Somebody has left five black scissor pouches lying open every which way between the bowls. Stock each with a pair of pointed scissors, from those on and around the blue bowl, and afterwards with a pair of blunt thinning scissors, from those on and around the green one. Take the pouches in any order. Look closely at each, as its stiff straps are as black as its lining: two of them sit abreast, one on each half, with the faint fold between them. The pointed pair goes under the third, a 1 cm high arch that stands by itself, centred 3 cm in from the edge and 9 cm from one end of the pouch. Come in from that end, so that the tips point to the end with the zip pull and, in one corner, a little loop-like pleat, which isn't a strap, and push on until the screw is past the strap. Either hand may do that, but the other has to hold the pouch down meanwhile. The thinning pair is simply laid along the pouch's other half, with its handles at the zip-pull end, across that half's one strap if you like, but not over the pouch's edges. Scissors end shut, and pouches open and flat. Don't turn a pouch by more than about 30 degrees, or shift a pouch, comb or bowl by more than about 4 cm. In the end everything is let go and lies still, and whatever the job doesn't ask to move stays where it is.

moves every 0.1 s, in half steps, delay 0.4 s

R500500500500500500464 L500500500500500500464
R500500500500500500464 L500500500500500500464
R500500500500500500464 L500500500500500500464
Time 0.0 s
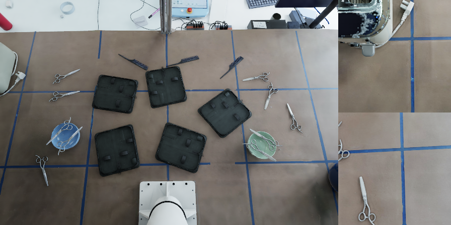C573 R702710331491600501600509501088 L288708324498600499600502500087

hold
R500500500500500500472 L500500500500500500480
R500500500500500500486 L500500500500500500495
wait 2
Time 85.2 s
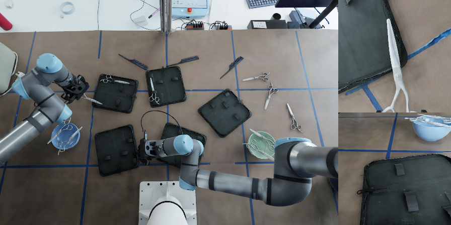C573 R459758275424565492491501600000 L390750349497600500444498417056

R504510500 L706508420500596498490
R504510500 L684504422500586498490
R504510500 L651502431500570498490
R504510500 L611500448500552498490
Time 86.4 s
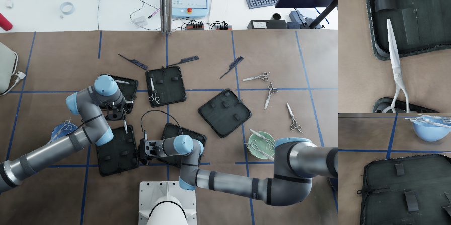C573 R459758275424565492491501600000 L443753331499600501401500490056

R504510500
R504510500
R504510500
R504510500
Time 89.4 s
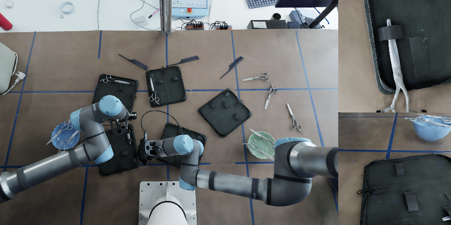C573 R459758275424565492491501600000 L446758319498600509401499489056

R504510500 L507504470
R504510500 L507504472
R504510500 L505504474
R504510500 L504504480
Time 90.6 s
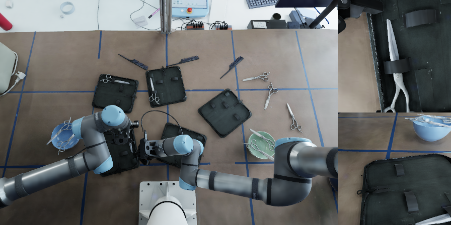C573 R459758275424565492491501600000 L449759309498600508401498489056

R504510504 L508500484
R504510504 L506500486
R504510504 L506500486
R504510504 L506500486
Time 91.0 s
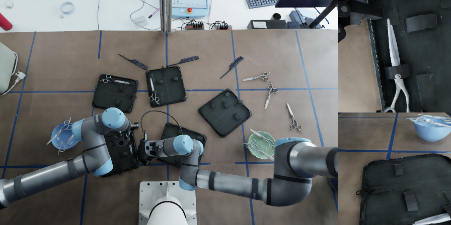C573 R459757275424565492491501600000 L449759306498600507401498489056

R504510504 L508500486
R504510504 L508500486
R504510504 L508500488
R504510504 L506500488
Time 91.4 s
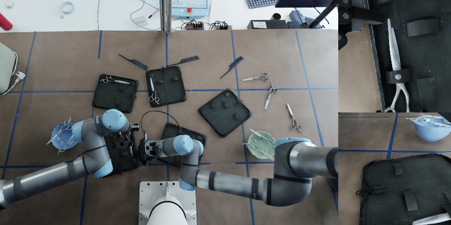C573 R459757275424565492491501600000 L450759305498600508401498489056

R504510504 L506500488498500498490
R504510504 L506500488
R504510504 L506500488
R504510504 L506500488
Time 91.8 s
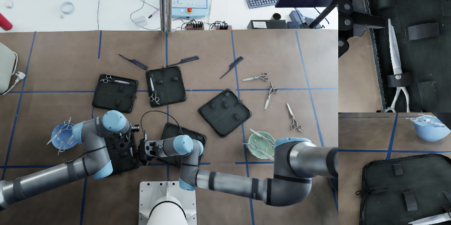C573 R459758275424565492491501600000 L450759304498600508401498489056

R504510504 L504500490
R504510504 L504500490
R504510504 L504500490
R504510504 L504500492
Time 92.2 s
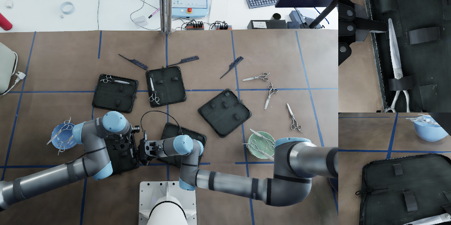C573 R459758275424565492491501600000 L451759303498600507401499489056

R504510504 L504500494
R504510504 L502500496
R504510504 L502500496
R504510504 L502500496
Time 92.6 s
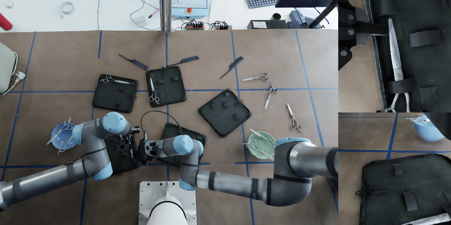C573 R459758275424565492491501600000 L451759302498600507401499489056

R504510504 L502500496
R504510504 L502500496
R504508504 L502500496
R504508504 L502500498
R504510504
R504510504
R504510504
R504510504
R504510504 L502500498498500500514
R504510504 L502500498498500500511
R504510504 L502500500498500500511
R504510504 L502500500498500500511
R504500504 L500494502
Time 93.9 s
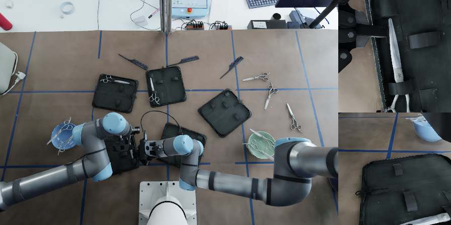C573 R459758275424565492491501600000 L451759301498600507401499489056

R504490504 L498490502
R504480504 L498480502500500500505
R504470504 L500468502500500500505
R502460502 L500462502500500500505
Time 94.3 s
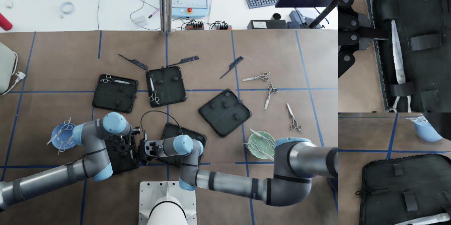C573 R459758275424565492491501600000 L452759301499600506401499489067

R502458502 L498458502
R502468502 L496460502
R502478502 L496464502
R500488502 L496468502
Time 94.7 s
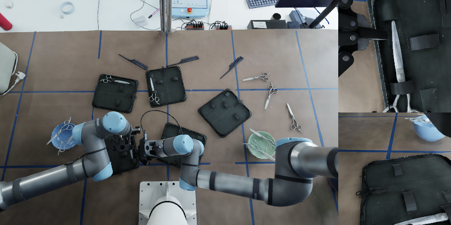C573 R460756275425566492491501600000 L452757301498600506401499489069

R500494502 L498474502
L498476502
L498480502
L498480502
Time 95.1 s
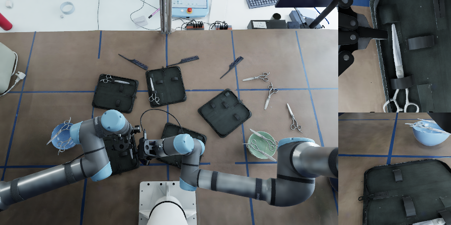C573 R460752275425566492491501600000 L452752301498600505401499489072

L498482502
L498484502
L498486500
L498488500
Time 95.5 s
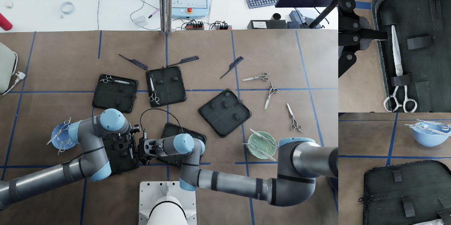C573 R460751275425566493491501600000 L452750301498600505401499489072

L498490500
L498490502
L498490502
L498490502
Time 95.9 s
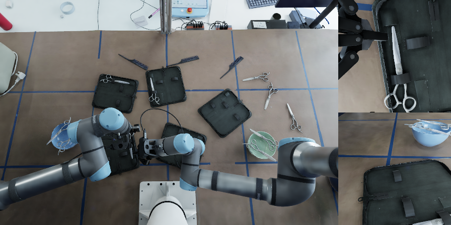C573 R460751275425566493491501600000 L452748301498600505401499489072

L498490502
L498490502
L498490502
L498490502
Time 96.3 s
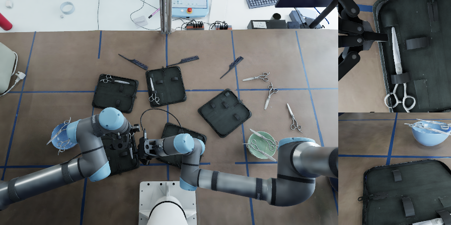C573 R460751275425566493491501600000 L452747301498600505401499489072

L498490502
L498490502
L498492502
L498494502
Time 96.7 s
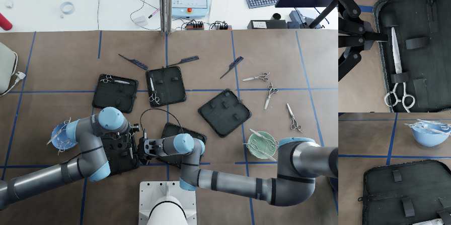C573 R460751275425566493491501600000 L452746301498600505401499489072

L498496502
L498496500
hold
hold
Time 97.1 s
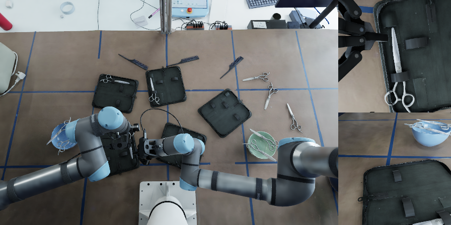C573 R460751275425566493491501600000 L452745301498600505401499489072

hold
hold
hold
L496502504500502500500
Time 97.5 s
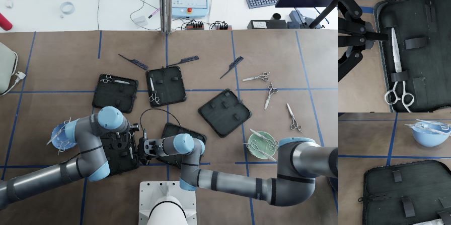C573 R460751275425566493491501600000 L451744301498600505401499489072

L482502508500508500500
L462502515500514502500
L436502523498524502500
L409500530496534504500
L385498534496544504500
L361494539494552504500
L343492539494558502500
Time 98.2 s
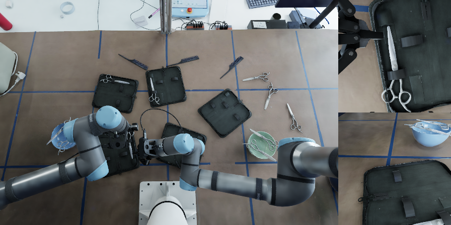C573 R460751275425566493491501600000 L448744302498600506400498493072

L331486537494562502500
L321482532494566500500
L316478526494568500500
L316474520494568500500
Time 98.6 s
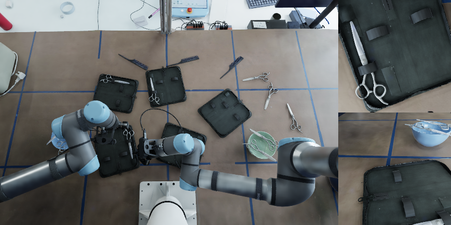C573 R460751275425566493491501600000 L436744306497600505400497509072

L322470512494568498500
L332468505494566498500
L346466499494562496500
L362468493496556496500
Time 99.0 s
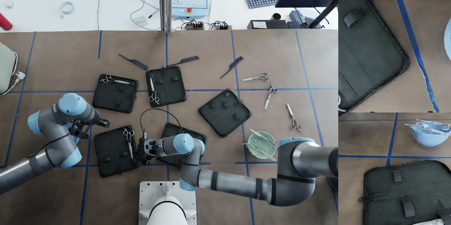C573 R460751275425566493491501600000 L415742310497600503406496535072

L382472490496548496500
L406476490498538496500
L432482491498528498500
L458488493500518498500
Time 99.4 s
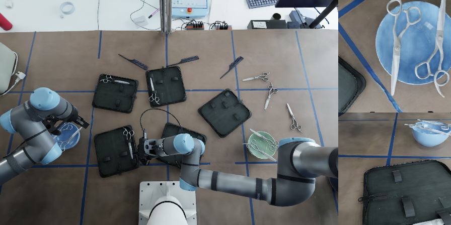C573 R460751275425566493491501600000 L392738312498600501421498561072

L476492496500510498500
L488496498
L496498498
hold
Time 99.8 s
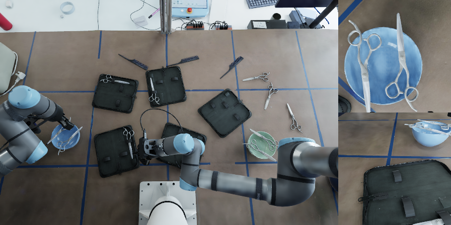C573 R460751275425566493491501600000 L381735310500600500431500572072

hold
hold
hold
R518500504500504498500
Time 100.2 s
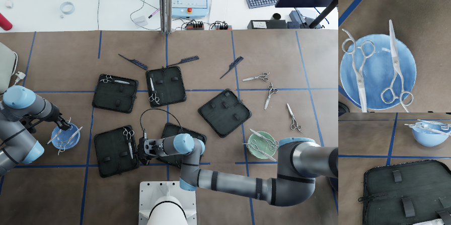C573 R460751275425566493491501600000 L380735310500600500433500574072

R564500509498514496500
R624494515498526494500
R684480522498540492500
R725462525498548492500
R729446527500548494500
R693442524500542496500
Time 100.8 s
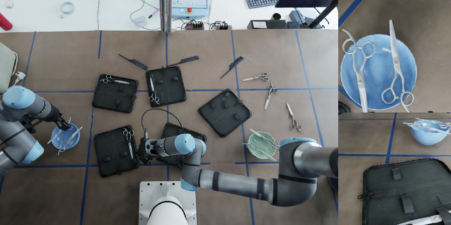C573 R464752276426567495494501600000 L380735310500600500433500574072

R634452517500528496500
R580466510500518498500
R542480505500510498500
R520490502
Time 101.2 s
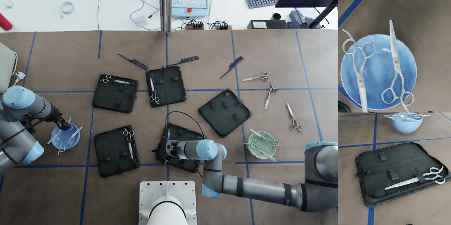C573 R487749279428569507511502599000 L380735310500600500433500574072

R508494500
R502496498
hold
hold
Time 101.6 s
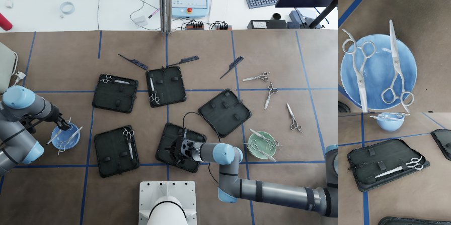C573 R499744281429570513520502598000 L380735310500600500433500574072

hold
hold
hold
R522508504500504500500
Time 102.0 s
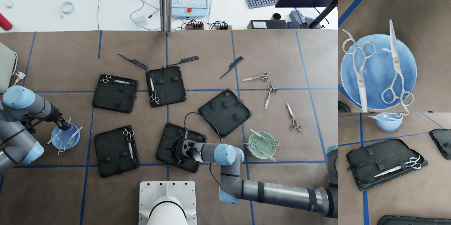C573 R500744281430570514521502598000 L380735310500600500433500574072

R580526510500516500500
R656544521500532498500
R725550529502546498500
R757544533504552500500
R707528528504542500500
R666514523504534500500
R606504514502520500500
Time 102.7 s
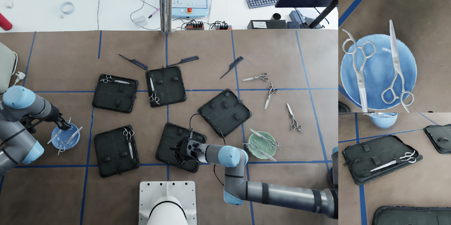C573 R511747282432570520529502596000 L380735310500600500433500574072

R564502509502512500500
R534500505500506500500
R516500502
R508500502
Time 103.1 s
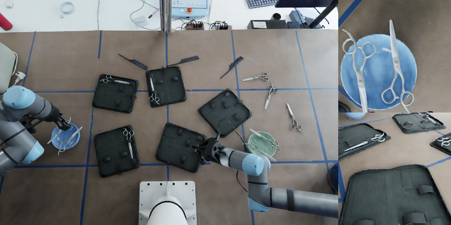C573 R536751285436570532545500589000 L380735310500600500433500574072

R504498500
hold
hold
hold
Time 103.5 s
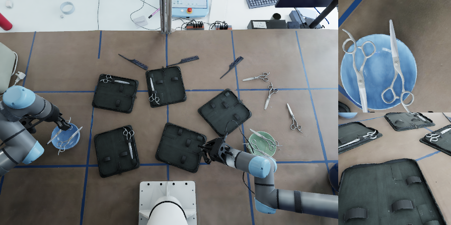C573 R540751286437570534547500588000 L380735310500600500433500574072

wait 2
L496524496502502502500
L490568486506506506500
L486590480508508508500
L488580480506506506500
L490558486504504504500
L494534490
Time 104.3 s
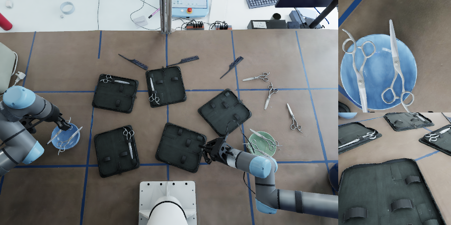C573 R540751286437570534548500588000 L380736310500600500433500574072

L496516496
L498508498
hold
hold
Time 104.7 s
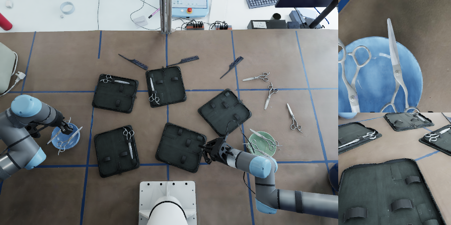C573 R540751286437570534548500588000 L378745308498600503435496576072

hold
hold
hold
R502510502 L500498500500500500476
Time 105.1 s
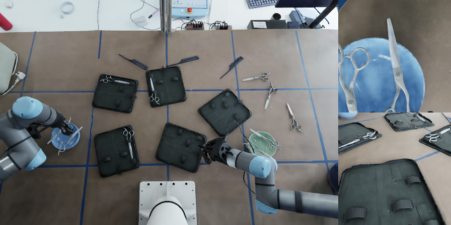C573 R540751286437570534548500588000 L378747308498600503435496576072

R502516504500498500500 L500498500500500500476
R502524506 L500498500500500500476
R500528506
R500530506 L502498500500500500492
R500530504 L502500500500500500492
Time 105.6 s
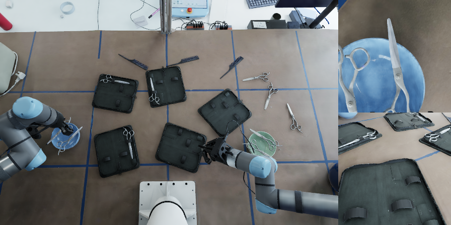C573 R540751285437570534548500588000 L378747308497600503435496576071

R500524504 L500500500500500500492
R500520504 L500496500
R500516502 L500490500
R500512502 L500486500
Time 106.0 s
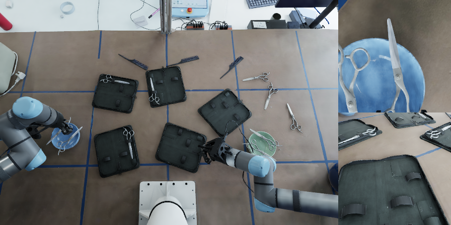C573 R540755286437570533547500588000 L378746307497600503435496576056

R500508502 L500482500
R500506502 L500482500
R500504502 L500484500
L500484500
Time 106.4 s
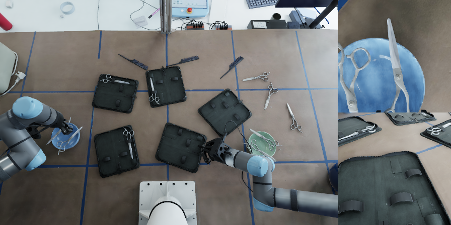C573 R540757286437570533547500588000 L378746307497600503435496576056

L500488500
L498488500
R500500502 L498490500
L498490500
